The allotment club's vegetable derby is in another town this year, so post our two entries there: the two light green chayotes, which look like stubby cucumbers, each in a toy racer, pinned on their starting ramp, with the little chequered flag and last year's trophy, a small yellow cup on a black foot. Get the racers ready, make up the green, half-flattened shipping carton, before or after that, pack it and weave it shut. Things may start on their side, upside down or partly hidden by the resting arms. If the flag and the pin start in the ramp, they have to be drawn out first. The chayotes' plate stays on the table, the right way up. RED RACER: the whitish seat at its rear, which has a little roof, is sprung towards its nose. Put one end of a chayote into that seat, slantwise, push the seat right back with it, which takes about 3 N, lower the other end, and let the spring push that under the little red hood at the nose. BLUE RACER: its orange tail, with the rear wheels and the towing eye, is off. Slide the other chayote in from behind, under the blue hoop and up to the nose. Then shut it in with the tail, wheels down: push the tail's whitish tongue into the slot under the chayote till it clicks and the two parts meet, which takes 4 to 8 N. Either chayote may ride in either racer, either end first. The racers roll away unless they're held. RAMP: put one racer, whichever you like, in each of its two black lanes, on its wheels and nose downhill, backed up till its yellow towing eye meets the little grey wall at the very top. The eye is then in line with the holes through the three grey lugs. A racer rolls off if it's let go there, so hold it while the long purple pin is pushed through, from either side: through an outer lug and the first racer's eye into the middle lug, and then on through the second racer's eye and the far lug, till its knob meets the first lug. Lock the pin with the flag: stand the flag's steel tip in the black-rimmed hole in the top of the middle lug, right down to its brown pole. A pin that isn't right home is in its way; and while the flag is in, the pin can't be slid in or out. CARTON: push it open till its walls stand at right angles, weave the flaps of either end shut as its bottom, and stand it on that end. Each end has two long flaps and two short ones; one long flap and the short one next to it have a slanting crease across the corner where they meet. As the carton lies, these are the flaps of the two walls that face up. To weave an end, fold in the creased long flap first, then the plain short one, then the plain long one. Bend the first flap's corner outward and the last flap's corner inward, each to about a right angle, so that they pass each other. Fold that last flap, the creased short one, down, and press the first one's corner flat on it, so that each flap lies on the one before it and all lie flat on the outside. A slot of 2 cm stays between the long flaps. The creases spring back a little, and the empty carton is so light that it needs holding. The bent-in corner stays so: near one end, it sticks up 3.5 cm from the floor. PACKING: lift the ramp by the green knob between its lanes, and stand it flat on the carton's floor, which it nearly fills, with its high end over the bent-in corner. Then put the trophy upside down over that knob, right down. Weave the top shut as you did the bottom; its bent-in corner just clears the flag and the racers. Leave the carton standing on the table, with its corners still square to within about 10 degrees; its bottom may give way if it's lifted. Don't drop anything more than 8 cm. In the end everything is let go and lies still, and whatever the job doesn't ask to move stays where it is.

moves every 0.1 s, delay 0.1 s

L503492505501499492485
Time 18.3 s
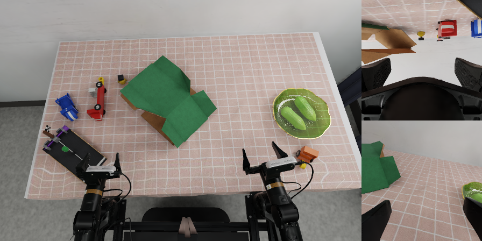C568 R565695298485524596596481520100 L423698291497534594400494499100

L507485510502498485485
L509477515503497479477
L509470517505496476484
L507469520506495475477
L506470522506495475484
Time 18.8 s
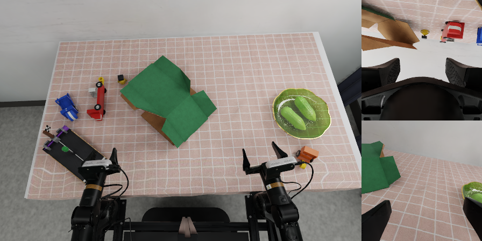C568 R565695298485524596596481520100 L426694294501535594401515496067

L504472523505494475477
L504474523505494475484
L503476524505493475493
L502477526504493476500
L501477533505493478500
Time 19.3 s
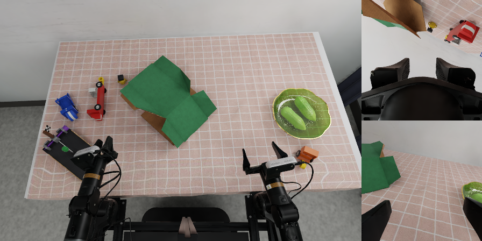C568 R565695298485524596596481520100 L427687303503531595412546488041

L500478539505494480500
L500480537505495484500
L503486539505497484500
L506492542504500485500
L508495544504501485500
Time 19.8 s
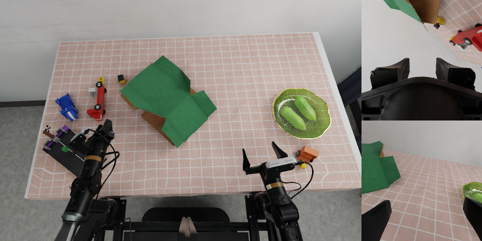C568 R565695298485524596596481520100 L428682317503529596428567481041

L512501544503503484500
L514506542502504484500
L513508536501504485500
L515515532499505484500
L516517531499505483500
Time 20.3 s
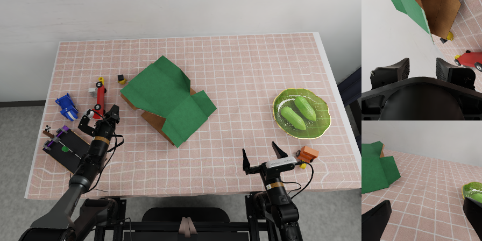C568 R565695298485524596596481520100 L432688333511531594444580480041

L514514524500505486500
L514514520499505486500
L514514518499504486500
L514515517498504486500
L510509512500503490500
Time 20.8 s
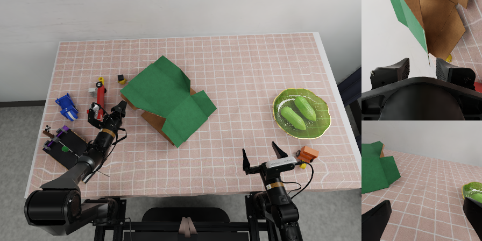C568 R565695298485524596596481520100 L438698340522533592460589478041

L508506510500503492500
L508506508500503493500
L508506508500503493500
L507505507500502494500
L506503507500502495500
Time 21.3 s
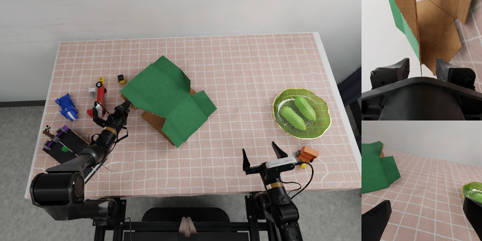C568 R565695298485524596596481520100 L440703343528534590469592475041

L506502506500502495500
L506503506501502495500
L506503506501502495500
L504500506501502496500
L503497505
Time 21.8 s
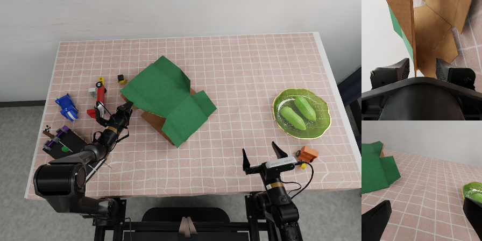C568 R565695298485524596596481520100 L442706344532534588475593473041

L502496504
L502496503
L502496503
L502496503
L502496503
L502496503
L502496503
L502497503
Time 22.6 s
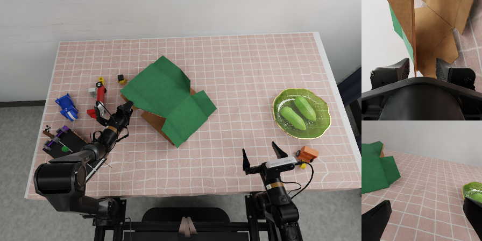C568 R565695298485524596596481520100 L442706344533534588476593473041

L501498502
hold
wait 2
L504504512500499500500
L508509524501498500500
L508510527
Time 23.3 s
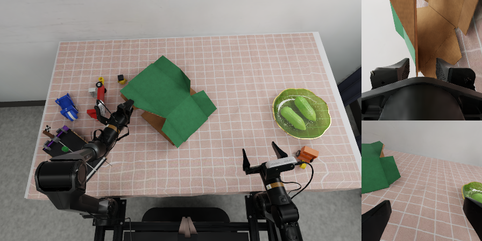C568 R565695298485524596596481520100 L443706347533533588476594474041

L507508525
L503504515
L502501507
L500501502500499501460
L500500501500499501460
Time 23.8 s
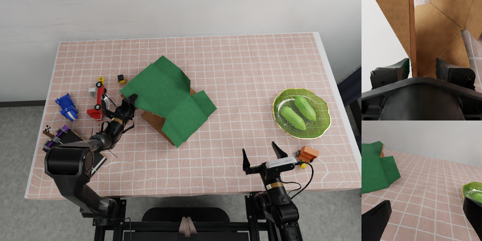C568 R565695298485524596596481520100 L446709354532532589477594475033

L500501501500499501475
L500503499499500501494
L501503498
L500503498
L500504498
L500503498
L500503498
L500504498
L500504498
L503501508498494501498
L505498518499489500498
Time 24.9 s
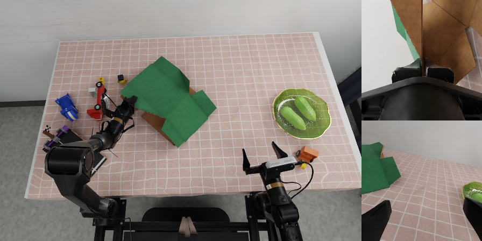C568 R565695298485524596596481520100 L446708355531531590477594475003

L507498528499484500498
L506498532499481500498
L506499533499480500498
L507500532499479500498
L509500532498480500498
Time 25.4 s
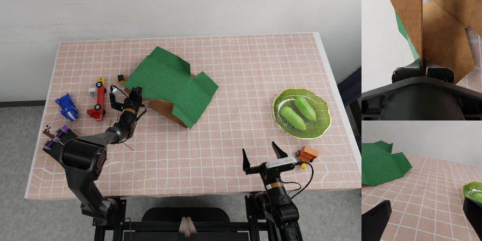C568 R565695298485524596596481520100 L450708367511531594483594471003

L511500532498480500498
L512501532498481500498
L514501532498481499498
L515501532498481499498
L516499533498481500498
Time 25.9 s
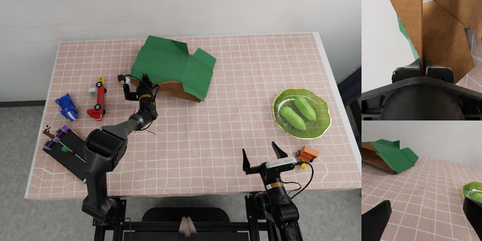C568 R565695298485524596596481520100 L456708382485531594491594467003

L514499529499483500498
L512499525499485500498
L507499513499490500498
L503499504499495500498
L501499500499498500534
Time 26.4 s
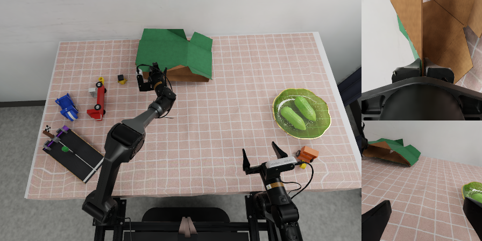C568 R565695298485524596596481520100 L461708393466532589498594466003

L501499500499500500534
L502499500499500500523
L502498499500501500505
L502499499
L502499499
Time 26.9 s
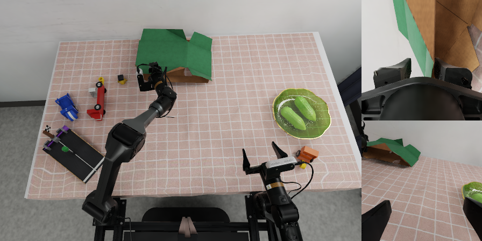C568 R565695298485524596596481520100 L461708393465532588499594466035

L502499499
L502500499
L502499499
L508496486
L513493472
L516491467
L513469469503502498500
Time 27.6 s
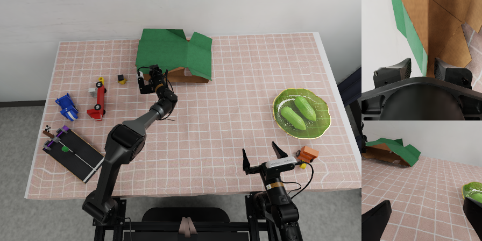C568 R565695298485524596596481520100 L463708388464532588499594465035

L507450473506502496500
L497435481509504496500
L490430487510506496500
L485431491510511499500
L483433494509515501500
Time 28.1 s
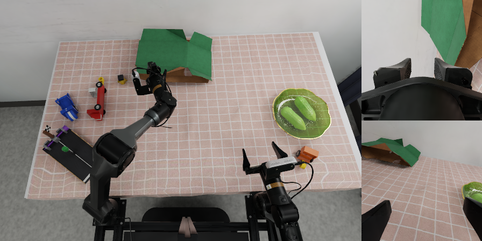C568 R565695298485524596596481520100 L463686380469524592502597475035

L481436491507518505500
L480438486507520508500
L480448478504521512500
L480457472501521515500
L481473466497519518500
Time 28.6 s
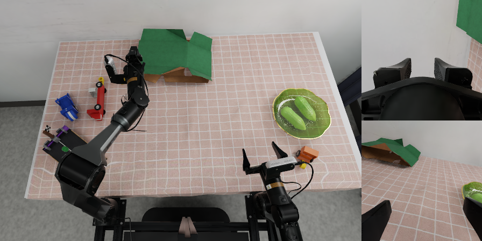C568 R565695298485524596596481520100 L452659376490512599491599487035

L482485463494517518500
L489496471494513514500
L489505471492510514500
L485510467491509515500
L488511470491508514500
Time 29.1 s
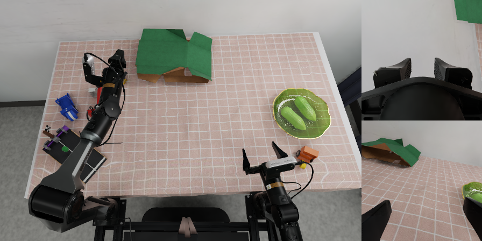C568 R565695298485524596596481520100 L443652364505516599469594487035

L485514469490506514500
L484518466489505514500
L484519466489505513500
L483521466488503513500
L482523465487502513500
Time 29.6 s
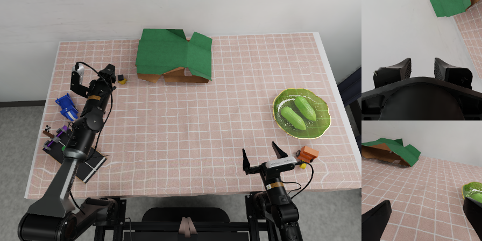C568 R565695298485524596596481520100 L435656352508528596451585479035

L481525464487501513500
L479527464486499512500
L477527464486498512500
L476528464486497511500
L484521474490498508500
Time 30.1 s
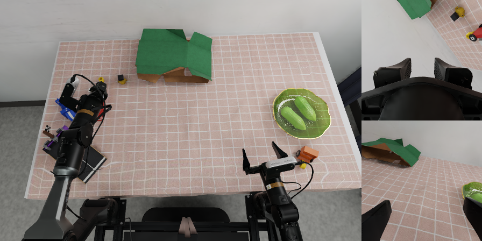C568 R565695298485524596596481520100 L426664340501542591437571468035

L484521474489497507500
L481522470488497507500
L477525465486496509500
L484521473489497507500
L484521472489497507500
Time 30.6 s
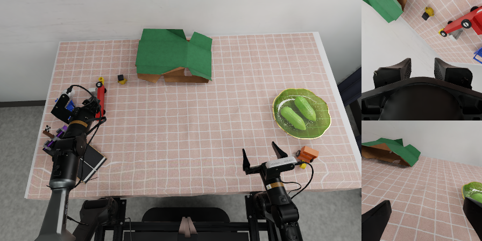C568 R565695298485524596596481520100 L417670329492554584432558456035

L480522469489495507500
L476525464487494508500
L484520473489496505500
L484519472489495505500
L482520468488494506500
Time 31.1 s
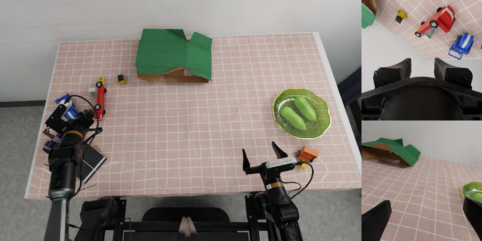C568 R565695298485524596596481520100 L410676320481562576429545446035

L478523462486493507500
L476524459485491507500
L476523459484491507500
L477522460485491506500
L478520461485491506500
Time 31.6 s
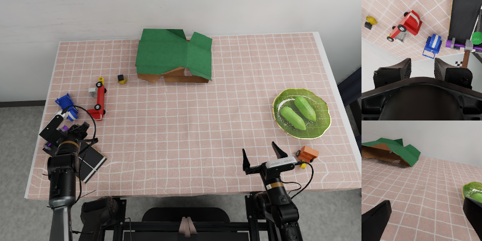C568 R565695298485524596596481520100 L400683307467571563431528433035

L481518464486492505500
L484516468488493504500
L487514473490493503500
L492512479492495502500
L492512485491496501500
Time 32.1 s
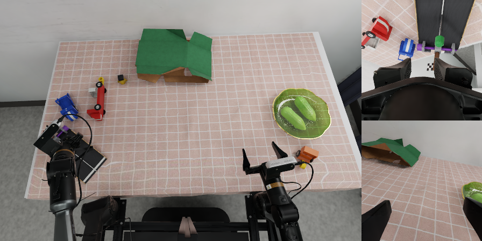C568 R565695298485524596596481520100 L393687296457576549436513424035

L492513489491496500500
L493513491491497499500
L493512492491497499500
L493511493491497499500
L493509494491497499500
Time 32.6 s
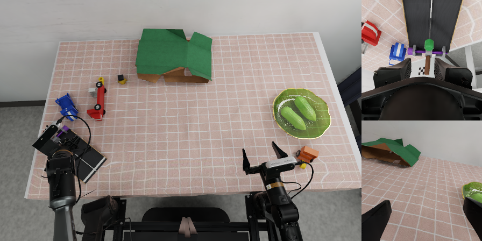C568 R565695298485524596596481520100 L390690294455579542439507421035

L493508494491498500500
L495506494493498500500
L498504494495499500500
L499503495497499500500
L499502495
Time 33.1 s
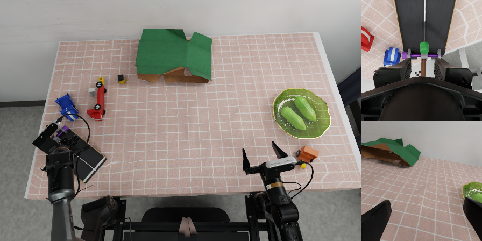C568 R565695298485524596596481520100 L388692294454581536440502420035

L499502495
L500502496
L500502496
L500502496
L499502495
L499502495
L500502496
L500502496
L500502496
L500503495
L500502496
L500502496
L500502495
L500503495
L500502496
L500503496
L500502495
L500503495
L500503495
L500503496
L500503496
L493515498497499499500
L486528500496498499500
L482536504496499499500
L483538507497500499500
L486531506
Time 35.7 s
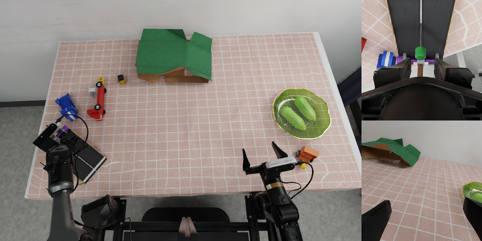C568 R565695298485524596596481520100 L384699295454583533442500419035

L490525504
L495515501
L498510498
L501505495499499499490
L503504494498499499491
